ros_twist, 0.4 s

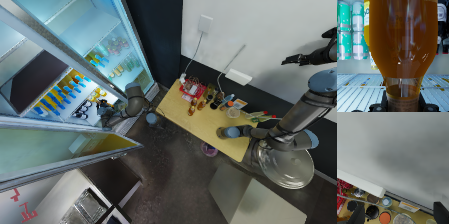R 383 -472 705, 46 2 -89, 3 -100 -1, 88. L 70 1039 314, 42 91 -9, -91 42 0, 35. Camera -145 106 1226, 23 14 -96, 19 -98 -9

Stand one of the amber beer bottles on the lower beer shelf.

right_twist: {linear: {x: 0.000, y: 0.000, z: 0.000}, angular: {x: 0.00, y: 0.00, z: 0.00}}
right_gripper: {position: 0.088}
left_twist: {linear: {x: 0.008, y: 0.011, z: 0.000}, angular: {x: -0.02, y: 0.02, z: 0.00}}
left_gripper: {position: 0.000}
